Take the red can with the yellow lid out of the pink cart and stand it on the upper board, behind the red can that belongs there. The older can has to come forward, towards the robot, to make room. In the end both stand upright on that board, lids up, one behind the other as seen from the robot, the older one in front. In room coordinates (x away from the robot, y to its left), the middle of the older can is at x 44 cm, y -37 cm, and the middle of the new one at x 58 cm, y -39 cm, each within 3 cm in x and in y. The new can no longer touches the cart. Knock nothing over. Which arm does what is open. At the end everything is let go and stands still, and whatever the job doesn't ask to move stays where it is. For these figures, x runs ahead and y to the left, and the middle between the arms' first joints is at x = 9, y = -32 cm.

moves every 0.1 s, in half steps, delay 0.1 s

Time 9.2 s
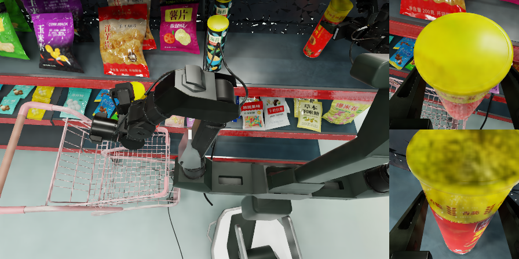C566 R616631415466530589594500535066 L451640343484538591598498518067

L504478504
L504478504
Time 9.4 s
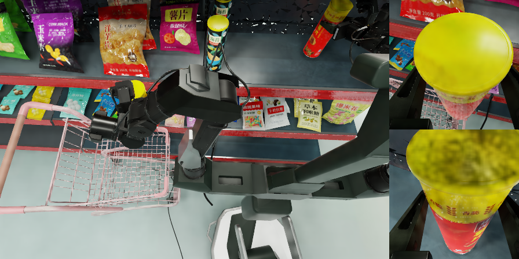C566 R616631415466530589594500535066 L451638343484538591598498518067

L502480502
L500486502
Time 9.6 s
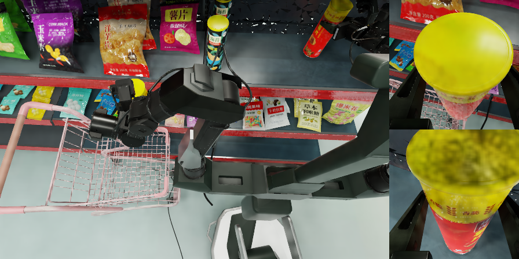C566 R616631415466530589594500535066 L452637343484538591598498518067

L500490502
L500492500
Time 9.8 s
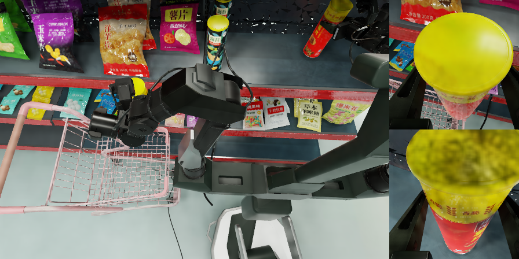C566 R616631415466530589594500535066 L452636343484538591598498518067

L500494500
L498494500
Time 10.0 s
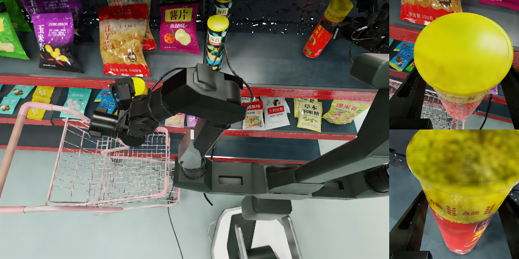C566 R616631415466530589594500535066 L452636344484538591598498518067

L498494500
L498494500
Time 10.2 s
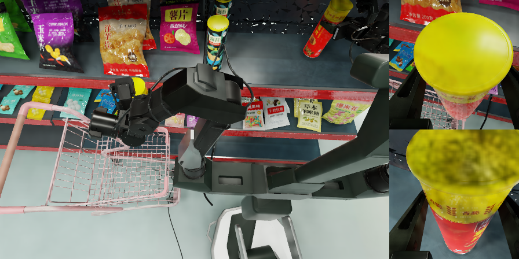C566 R616631415466530589594500535066 L452636344484538591598498518067

L498496500
hold
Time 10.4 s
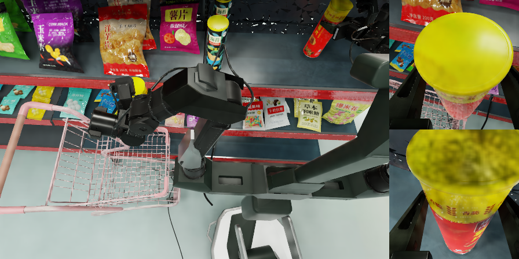C566 R616631415466530589594500535066 L452636344484538591598499518067

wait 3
R502500496 L514488505
R501500492 L527478508500504502490
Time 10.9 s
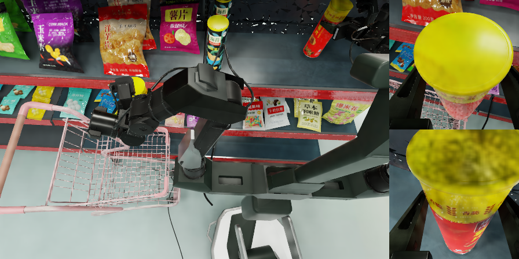C566 R616631415466530589594500535066 L452635344484538591598499518067

R503500486 L545466515500508506490
R505498482 L554460520500510506490
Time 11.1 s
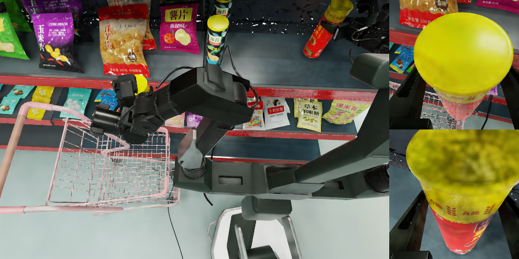C566 R616631415466530589594500535066 L455633344485537592599500517067

R504498478 L562458524500514506490
R504498476 L564462525498514506490
